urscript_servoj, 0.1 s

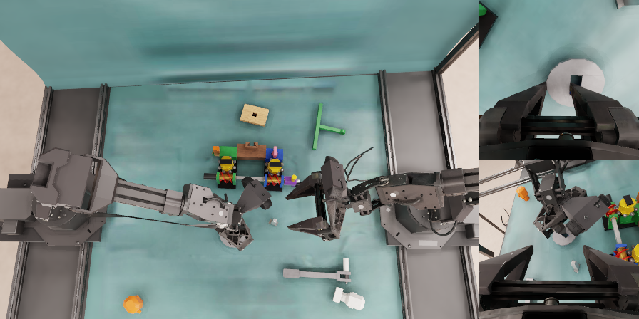R joints 1 -24 59 -48 -11 65, -30 -111 184, -14 87 -46, 95 -2 -32, 69. L joints -6 25 8 1 57 -48, -46 40 25, -1 0 -100, -76 -65 1, 31. Camera -159 -6 1039, 28 2 -96, 1 -100 -1
servoj([0.0154, -0.4167, 1.0330, -0.8400, -0.1949, 1.1328]) # right
rq_move(1) # right
servoj([-0.1099, 0.4392, 0.1333, 0.0140, 0.9938, -0.8292]) # left
rq_move(143) # left

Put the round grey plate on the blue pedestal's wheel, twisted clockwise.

rq_move(0) # right
servoj([-0.1083, 0.3970, 0.1162, 0.0132, 1.0539, -0.8270]) # left
rq_move(218) # left
